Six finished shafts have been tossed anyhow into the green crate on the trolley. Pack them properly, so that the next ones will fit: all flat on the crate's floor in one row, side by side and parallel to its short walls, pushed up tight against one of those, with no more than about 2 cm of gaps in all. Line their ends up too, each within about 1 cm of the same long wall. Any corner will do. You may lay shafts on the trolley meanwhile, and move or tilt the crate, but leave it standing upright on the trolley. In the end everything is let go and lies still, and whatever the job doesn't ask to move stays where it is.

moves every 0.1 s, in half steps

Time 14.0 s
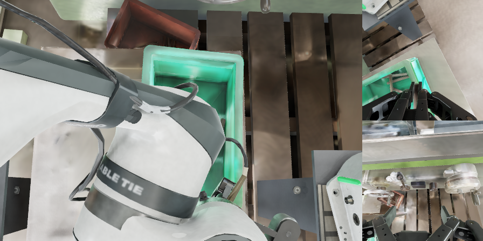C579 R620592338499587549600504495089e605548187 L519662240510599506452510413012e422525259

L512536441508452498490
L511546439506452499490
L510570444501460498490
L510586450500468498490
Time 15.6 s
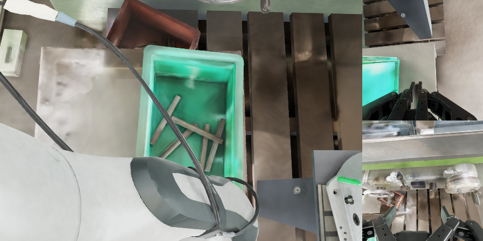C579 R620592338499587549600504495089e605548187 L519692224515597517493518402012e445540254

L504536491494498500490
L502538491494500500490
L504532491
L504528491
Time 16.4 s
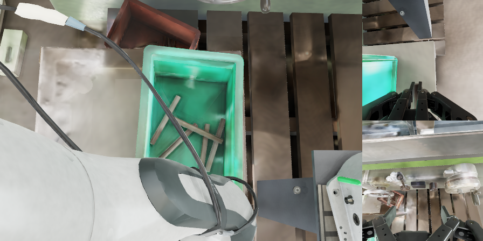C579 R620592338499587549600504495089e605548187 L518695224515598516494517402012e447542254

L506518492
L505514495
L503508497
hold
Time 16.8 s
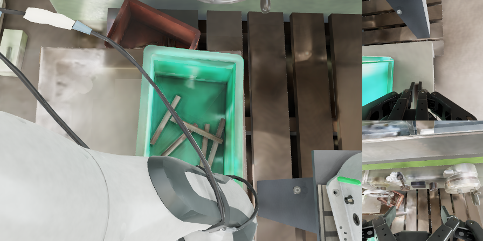C579 R620592338499587549600504495089e605548187 L519698223515598514494515401012e449544254

hold
L500494502
L499494502
L496496501
L496496501
L496496501
L496496501
L497496503
L497496503
L500508500
L503520497
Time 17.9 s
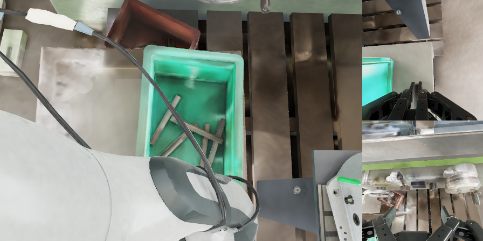C579 R620592338499587549600504495089e605548187 L519698223515598514494515401012e449544254

L503524497
L503532495
L505536495
L507536494
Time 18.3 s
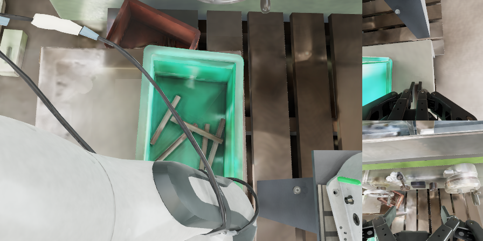C579 R620592338499587549600504495089e605548187 L518700224515598515492516402012e450545253

L509536494
L509534494
L505530497
L502528500
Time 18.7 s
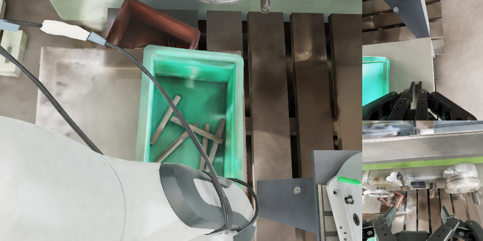C579 R620592338499587549600504495089e605548187 L518702224515598515492516402012e451547253

L504522499
L504518499498494499490
L505516497
L505514497
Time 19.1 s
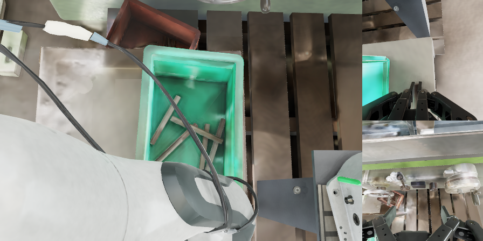C579 R620592338499587549600504495089e605548187 L518703224515598515492516402012e452547253

L505514495
L505514495
L505514495
L505512497
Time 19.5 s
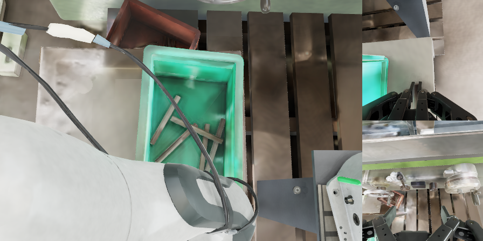C579 R620592338499587549600504495089e605548187 L518704224515598514494515401012e452548253

L504508499
L504502499
hold
L500496500
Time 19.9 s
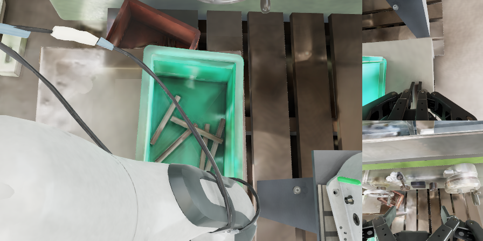C579 R620592338499587549600504495089e605548187 L519705224515598514494515401012e453549253

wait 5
L498498500
L498498500
L498496500502500500514
L497496503502500500514
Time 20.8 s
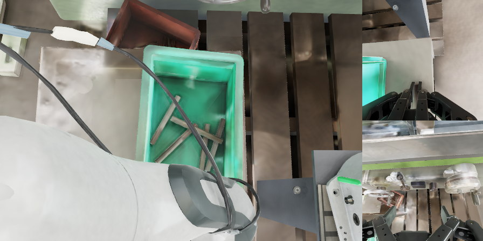C579 R620592338499587549600504495089e605548187 L519705223515598514494515401015e453549253

L495488505502500500514
L492480510502500500506
L490468511
L488458509
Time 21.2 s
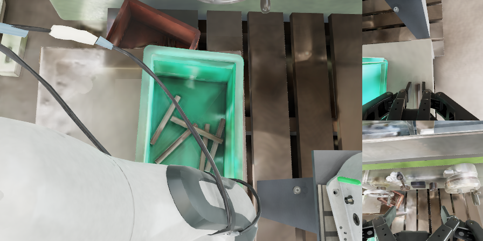C579 R620592338499587549600504495089e605548187 L519704223516598514494516401026e452548253

L485444506503506503508
L480434503505514505508
L474416505510522508506
L469402508515528511500
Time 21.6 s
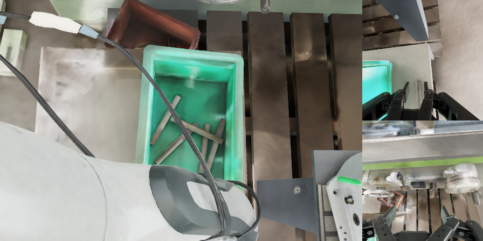C579 R620592338499587549600504495089e605548187 L520695222518597514488517402034e447542253

L467386515517532510500
L466378519517534510500
L466380529515536509500
L466386538513536509500
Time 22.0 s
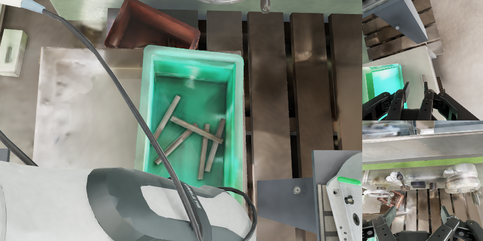C579 R620592338499587549600504495089e605548187 L519679222519597517471522407034e436533253

L465416548511542510500
L464442555509546510500
L465458556505550513500
L469466549503552512500
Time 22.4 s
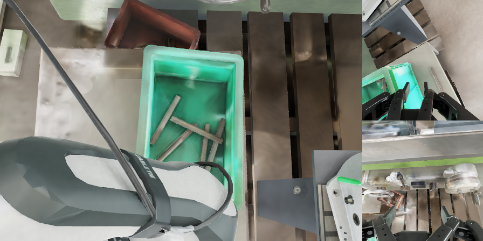C579 R620592338499587549600504495089e605548187 L516670228520596517451525417034e426527253

L475462548499552511500
L479458547498552509500
L480458551498552509500
L481460554500552508500
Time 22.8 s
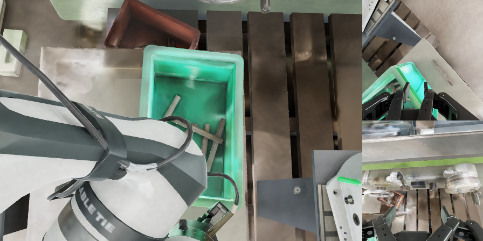C579 R620592338499587549600504495089e605548187 L515665235519597511431522431034e419524254

L481470556498552509500
L482478558498552509500
L488492557497552511500
L492502556497552511500
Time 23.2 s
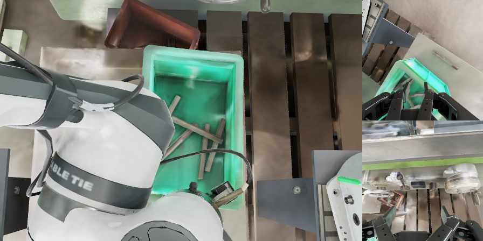C579 R620592338499587549600504495089e605548187 L514661244518598506415518450034e414522253

L494514555497552513500
L491522554496550516500
L489532554494550518500
L489540554494550518500
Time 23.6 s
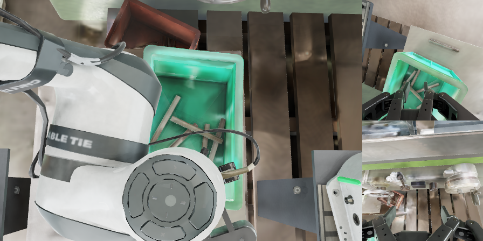C579 R620592338499587549600504495089e605548187 L514663252515599504406516469034e415523256

L491544554493550520500
L494544555493548520500
L496542557493548522500
L497538563495548522500
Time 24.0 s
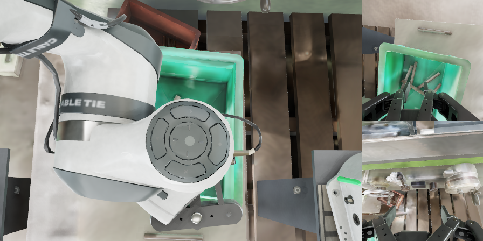C579 R620592338499587549600504495089e605548187 L512668262508600501400508494034e419525263

L497534567498550523500
L496530571498550523500
L496544571498546523500
L496560571500542523500
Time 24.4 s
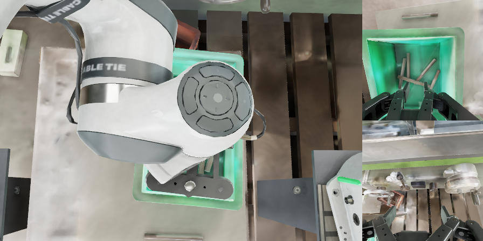C579 R620592338499587549600504495089e605548187 L511672273499600502401499516034e423528269

L496554550499530519500
L497566546497526519500
L496570549499526519500
L497562544499524519500
